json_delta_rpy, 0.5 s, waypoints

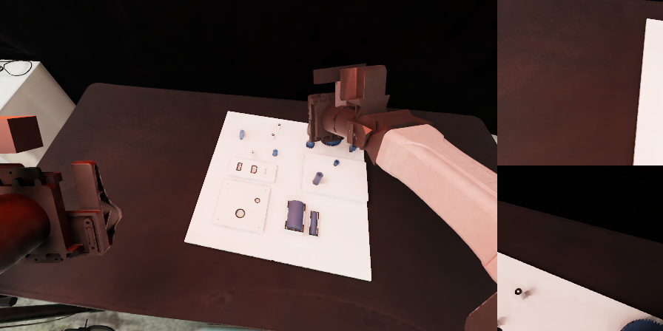R 611 -128 68, 76 17 -63, 21 -98 0, 33. L 335 252 213, 74 2 -67, 2 -100 0, 73. Camera 225 38 528, 53 0 -85, 1 -100 1

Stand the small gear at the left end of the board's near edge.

{"right": {"position": {"x": -2.4, "y": 2.5, "z": -35.9}, "rotation": {"roll": -0.4, "pitch": 1.0, "yaw": -0.8}}}
